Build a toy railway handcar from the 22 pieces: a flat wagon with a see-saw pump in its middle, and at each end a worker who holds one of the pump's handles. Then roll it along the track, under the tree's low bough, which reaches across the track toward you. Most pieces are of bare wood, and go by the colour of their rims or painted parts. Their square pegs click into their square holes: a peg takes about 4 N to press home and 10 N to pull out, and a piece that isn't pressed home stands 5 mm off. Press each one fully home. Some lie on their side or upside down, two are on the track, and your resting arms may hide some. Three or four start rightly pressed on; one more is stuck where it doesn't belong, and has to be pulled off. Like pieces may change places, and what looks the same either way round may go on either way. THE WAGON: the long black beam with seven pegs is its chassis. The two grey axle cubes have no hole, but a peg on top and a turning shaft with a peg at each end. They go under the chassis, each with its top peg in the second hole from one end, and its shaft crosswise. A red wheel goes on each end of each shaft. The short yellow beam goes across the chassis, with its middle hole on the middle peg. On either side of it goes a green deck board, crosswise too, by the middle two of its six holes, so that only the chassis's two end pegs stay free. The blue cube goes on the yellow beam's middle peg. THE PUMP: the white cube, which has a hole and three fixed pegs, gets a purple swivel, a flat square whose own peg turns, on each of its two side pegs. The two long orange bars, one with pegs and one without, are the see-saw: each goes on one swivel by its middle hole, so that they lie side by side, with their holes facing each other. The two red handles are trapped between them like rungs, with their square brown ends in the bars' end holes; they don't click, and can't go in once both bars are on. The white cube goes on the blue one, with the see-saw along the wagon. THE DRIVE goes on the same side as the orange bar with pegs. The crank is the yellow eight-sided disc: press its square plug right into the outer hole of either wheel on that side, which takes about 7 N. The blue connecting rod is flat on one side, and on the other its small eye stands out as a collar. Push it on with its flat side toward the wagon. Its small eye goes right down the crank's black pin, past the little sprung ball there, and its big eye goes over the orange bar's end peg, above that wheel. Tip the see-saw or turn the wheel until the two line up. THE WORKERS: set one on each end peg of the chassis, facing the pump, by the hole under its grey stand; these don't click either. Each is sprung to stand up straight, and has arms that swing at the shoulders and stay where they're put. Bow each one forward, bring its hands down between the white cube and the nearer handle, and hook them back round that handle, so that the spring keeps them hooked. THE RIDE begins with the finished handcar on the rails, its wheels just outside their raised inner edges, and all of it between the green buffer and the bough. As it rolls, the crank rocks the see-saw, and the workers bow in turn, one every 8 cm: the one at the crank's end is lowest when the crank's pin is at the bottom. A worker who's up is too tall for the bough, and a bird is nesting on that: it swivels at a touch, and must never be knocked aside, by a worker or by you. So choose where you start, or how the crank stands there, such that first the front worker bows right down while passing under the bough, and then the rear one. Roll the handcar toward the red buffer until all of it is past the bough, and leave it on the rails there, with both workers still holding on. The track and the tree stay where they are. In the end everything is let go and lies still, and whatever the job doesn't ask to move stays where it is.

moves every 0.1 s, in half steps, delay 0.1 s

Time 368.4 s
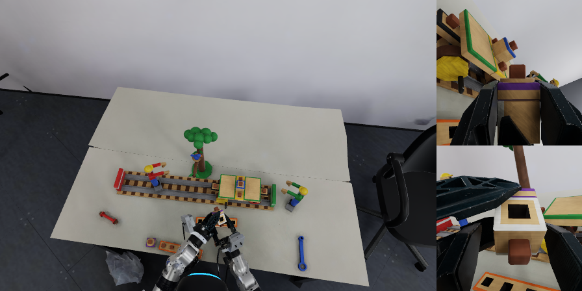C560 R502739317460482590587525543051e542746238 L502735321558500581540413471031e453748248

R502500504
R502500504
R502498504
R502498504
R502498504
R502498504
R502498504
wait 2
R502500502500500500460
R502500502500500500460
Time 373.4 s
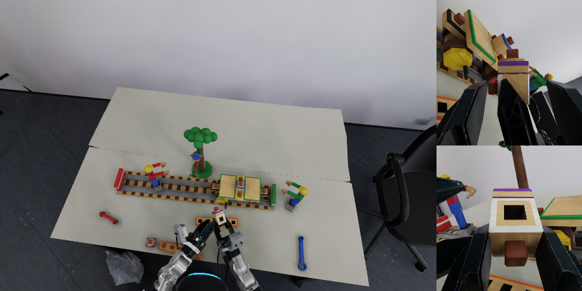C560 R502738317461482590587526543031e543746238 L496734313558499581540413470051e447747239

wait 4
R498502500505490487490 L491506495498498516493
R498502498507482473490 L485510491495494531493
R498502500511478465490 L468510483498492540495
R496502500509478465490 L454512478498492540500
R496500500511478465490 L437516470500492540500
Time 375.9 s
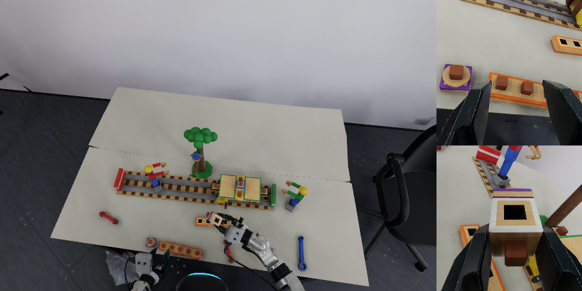C560 R500740316417516554543455579031e561731254 L452752292522545586596475489044e426717213

R505502510508488475490 L439520488501494530500
R507504509508488475490 L446526503501494532500
R507506507507486473490 L451530517501494530500
R509502509508488477490 L457532514499494528500
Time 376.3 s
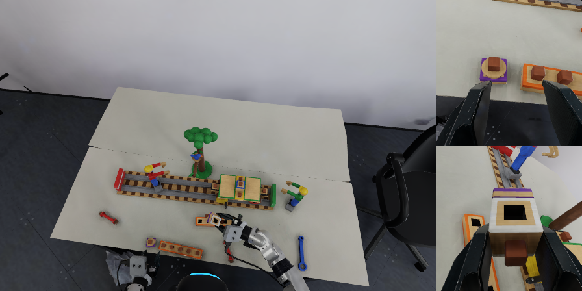C560 R500741317415527546526446580031e561728258 L443756292511547588599492492044e426716212

R509502509509486473490 L472524503496496518500
R507502509511484469490 L484512498497498510500e491492507
R507502511512480463490 L490504497e490490505
R507504509512480463490 L492500499
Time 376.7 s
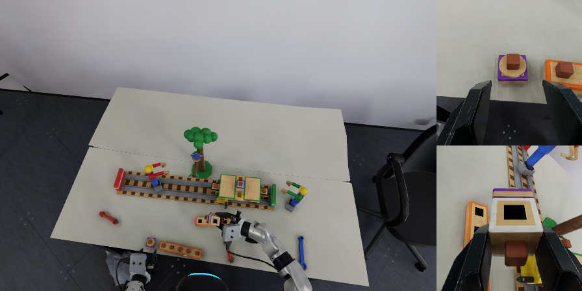C560 R499742317416538538509440579031e561724262 L440759293507549587600498493044e425718214

R509504511512480463490 L492500499
R509504511512482463490 L492500499
R509504511512482463490 L494502499
R509504511512480463490 L494500499
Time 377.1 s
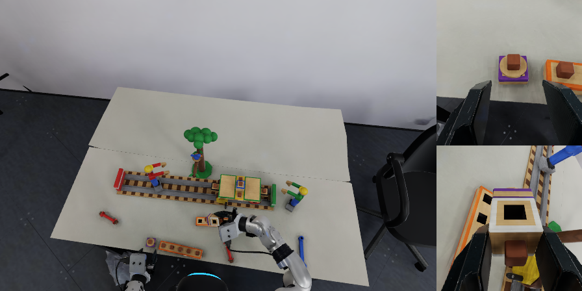C560 R499743317422556529481435574031e560719268 L440759293507549587600498493044e424717214

R509502511512480463490 L494500499
R507502511513480465490e481486528 L492500499
R505502512513480465490e481486528 L492500499
R505500514513480465490 L492500499
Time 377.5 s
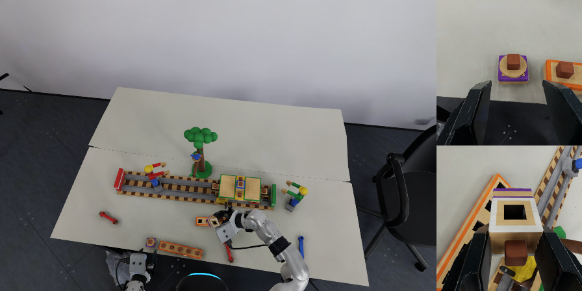C560 R500745316433571521455439565031e558716273 L440759293507549587600498493044e424717215

R508496517515480464490 L492500499e490488505
R505500512513480465490 L492500499e490488505
R505500514513480465490 L496500498
R505500514513480465490 L496502498
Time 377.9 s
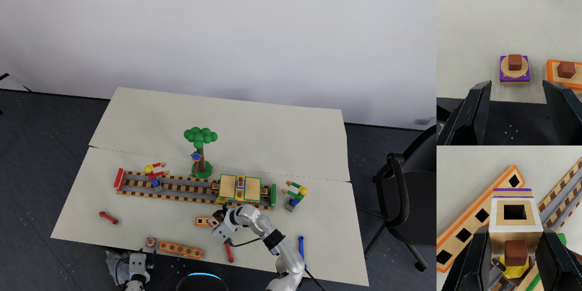C560 R500745317445581518437445554031e554713277 L440759293506549587600499493044e423716215

R505500514513480465490 L496502498
R507500513514480462490 L496500498
R505500514514480462490 L496500498
R505500514515480464490 L496500498
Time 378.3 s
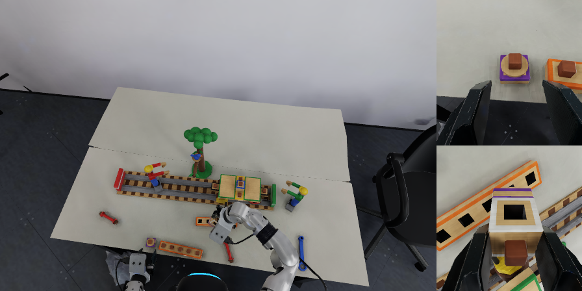C560 R500747318464592517416460538031e549709282 L440759293506549587600499493044e423716215

R505500514513480465490 L496500498
R505500514513480465490 L496500498
R503500514513480465490 L496500498
R505502514515480464490 L496500498e492490505
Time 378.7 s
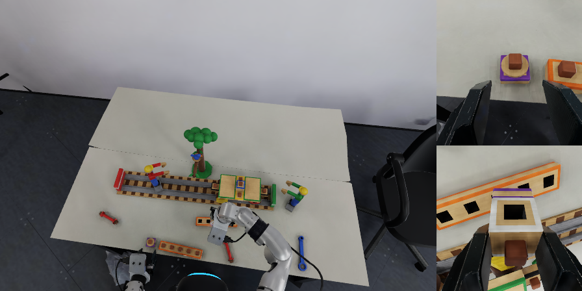C560 R500748318480596518406476525031e544707284 L440759293506549587600499494044e423716215

R505504514515482466490 Le491490507
R505506514513484469490e471474511
R503504514510488477490e475472510
R503500512507494487490
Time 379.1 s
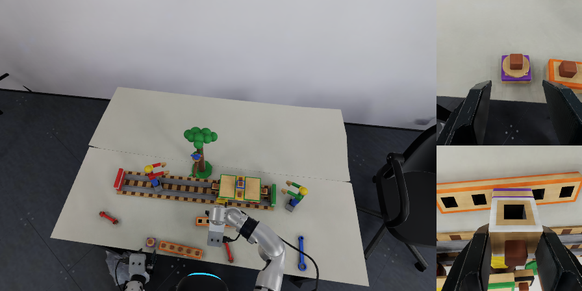C560 R501751319499597524400497509031e539704287 L439759293506549587600500494044e422715216

R499498508
R497492510
R495488511504504504490
R495488511504504504490
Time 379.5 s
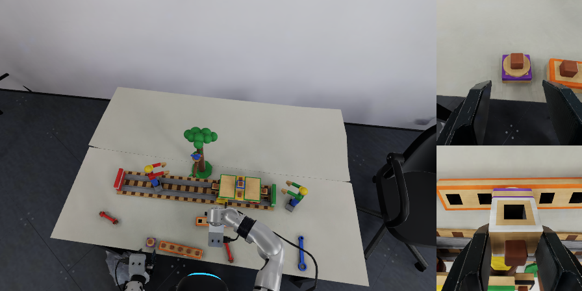C560 R501752318501597524400500507031e538703287 L439759293506549587600500494044e422715216

R495488511504504504490
R495488513504504504490
R495488513504504504490
R495488513
R495488511
R495488511
R495488511
R495488511
R495488511
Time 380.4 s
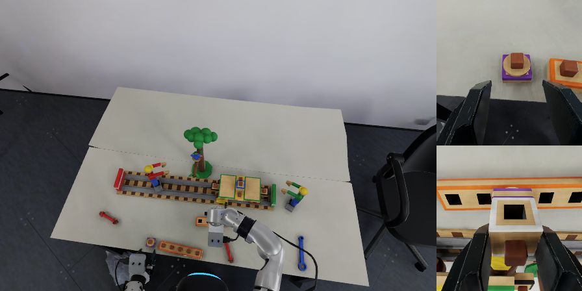C560 R501752318501597524400499508031e538703287 L439759293506549587600500494044e422715216

R495488511
R495488509
R495490509
R495490509
R497490508
R497490508
R497490508
R497490508
R497490508
R497490508
R495492511
R493494513
R493494511
R495494509
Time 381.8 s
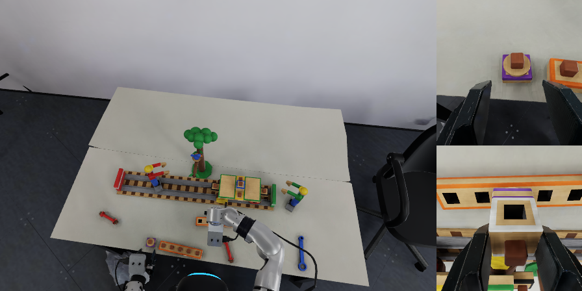C560 R501752319501597524400499508031e538703287 L439759293506549587600500494044e422715216

R497492508
R497492508
R499492508
R497492508
R497492508
R497492508
R497492508
R497492508
R499494506
R499494506
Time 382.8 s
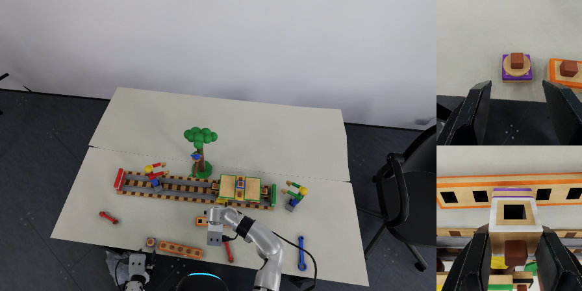C560 R501752319500597525400498509031e537703287 L439759293505549587600500494044e422715216

R499494506
R499494506
R499494506
R499494506
R499494506
R498494504
R496494504
R498494504
R499494508504500504490
R497492508504500504490
R497492508
R499494506
R499494506
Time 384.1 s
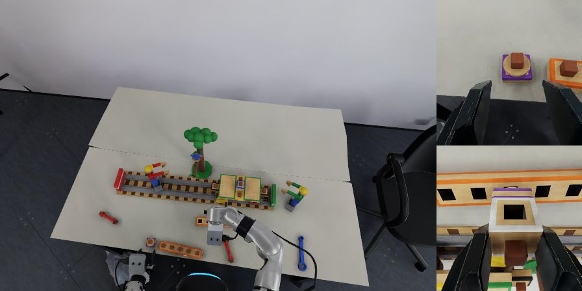C560 R500752320499597526400497508031e537703287 L439759293505549587600500494044e422715216

R498494504
R498494504
R498494504
R498494504
R498494504
R498494504
R499494506
R498494504
R498496504
R498496502
R500496502
R498496502
R500498502
R500498502
R500498502
R500496502
R500498502
hold
R500502502
R502506502
R502508500
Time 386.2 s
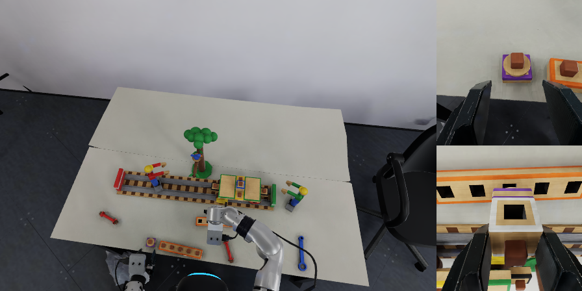C560 R500751320499596527400497508031e538703287 L439759293505549587600500494044e422715216

R502510500
R502510500
R502512500
R502510500
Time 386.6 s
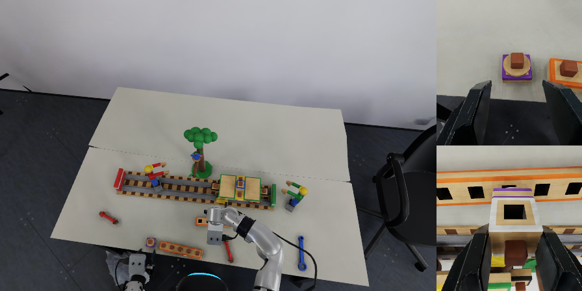C560 R500752320499596527400496508031e538703287 L439759293505549587600500494044e422715216

R502508500
R502508498
R502508498
R502508498
R502508498
R502508498
R502508498
R502508498
R502508498
R502508498
R502508498
R502508498
R503498494
R503488492
R503482494
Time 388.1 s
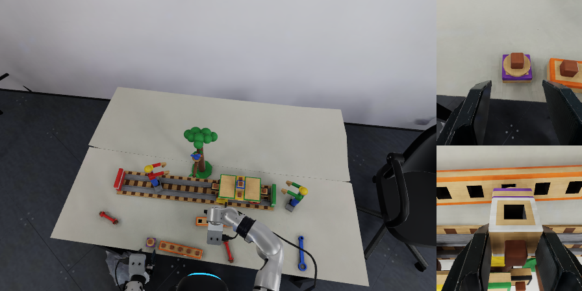C560 R500752320499596528400497508031e538703287 L439759293505549587600500494044e422715216

R502476496
R498472498
R498472498
R498480498e500476500
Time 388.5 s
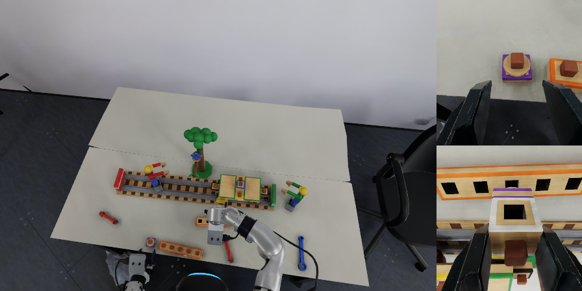C560 R501749320500596527400497508031e538701287 L439759293505549587600500494044e422715216

R500488498e500480500
R502496498
hold
hold
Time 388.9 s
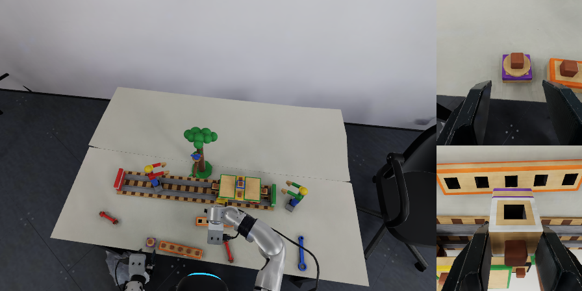C560 R501747320500596527400497508031e538699287 L439759293505549587600500494044e422715216

hold
hold
hold
hold
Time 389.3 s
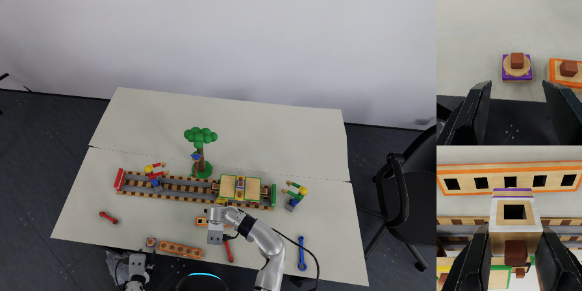C560 R501747320499596527400497508031e538699287 L439759293505549587600500494044e422715216

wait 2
R500506502
R500512502498502500490
R498516502
R498520500
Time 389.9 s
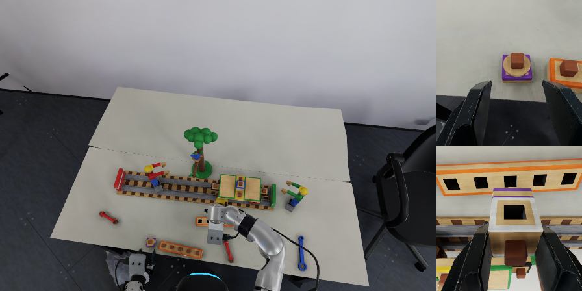C560 R501748320499596526400496509031e538699287 L439759293505549587600500494044e422715216

R498520500
R500520500
R500514500
R500510500
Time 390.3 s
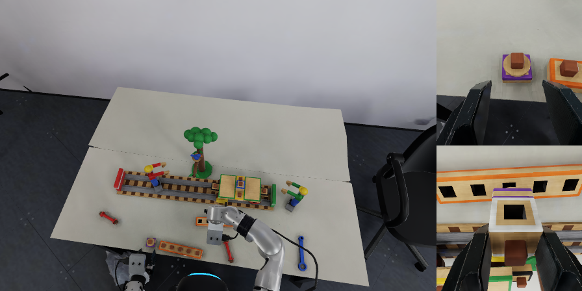C560 R500750320499597525401496510031e538700287 L439759293505549587600500494044e422715216

R498506500
R498506498
R500504498
R500504500
R500504500
R500504500
R500504500
R500504500
R500504500
R500504498
R500504498
R502508498500498496490
R502512496
R502514496
R502512498
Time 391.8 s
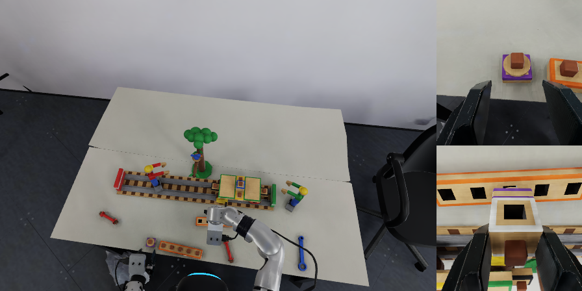C560 R500752320500597525400497510031e537701287 L439759293505549587600500494044e422715216

R500512500
R500514500
R500512498
R500508498
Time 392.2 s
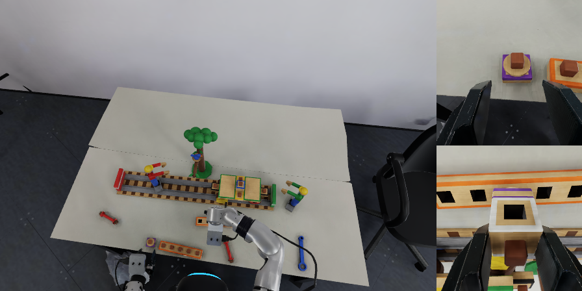C560 R501753320500597525400497509031e537702287 L439759293505549587600500494044e422715216

hold
hold
hold
hold
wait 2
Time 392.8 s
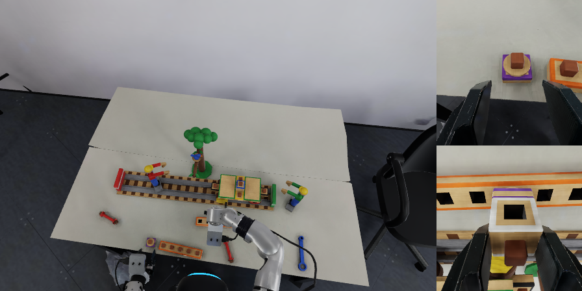C560 R500754320500597525400498509031e537702287 L439759293505549587600500494044e422715216

R502510496
R501516494498498498490
R504518496
R505520491
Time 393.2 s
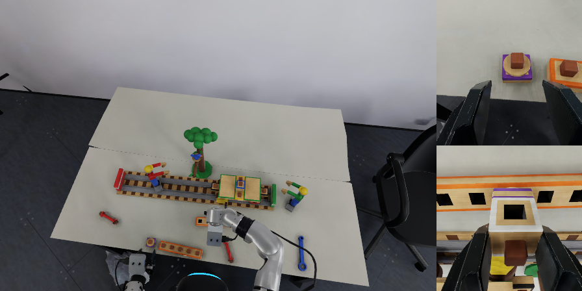C560 R500755320500597526400498509031e537703287 L439759293505549587600500494044e422715216

R505520489494500499490
R505516489494500499490
R507520487492500499490
R507524485492500497490
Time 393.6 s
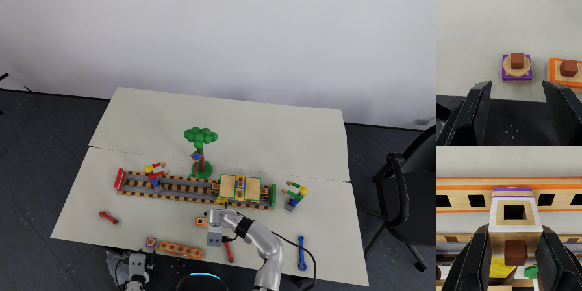C560 R500755319500597526400498508031e537703287 L439759293505549587600500494044e422715216

R507524487492500497490
R507522487494502497490
R507522485494502499490
R507522487494502499490
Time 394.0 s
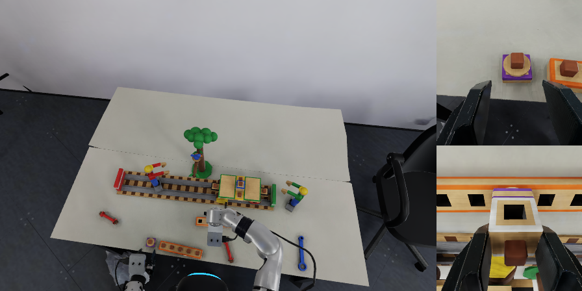C560 R500755319501597526400499508031e537703287 L439759293505549587600500494044e422715216

R507522485492500499490
R507522485492500499490
R505522487492500499490
R505522487492500499490
